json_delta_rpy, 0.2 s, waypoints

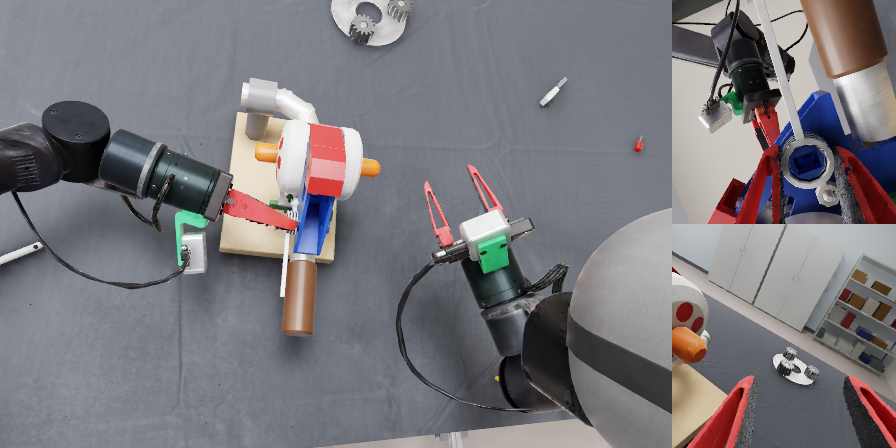R 360 -78 214, 97 26 1, 22 -87 44, 44. L 340 110 163, -36 -93 -9, 37 -6 -93, 26. Camera 153 198 700, 31 -25 -92, -10 -97 24

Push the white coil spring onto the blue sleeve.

{"right": {"position": {"x": -0.1, "y": 0.2, "z": -0.2}, "grip": 0.50}, "left": {"position": {"x": -0.8, "y": -1.7, "z": -0.1}, "rotation": {"roll": -0.1, "pitch": 0.4, "yaw": 0.0}, "grip": 0.00}}
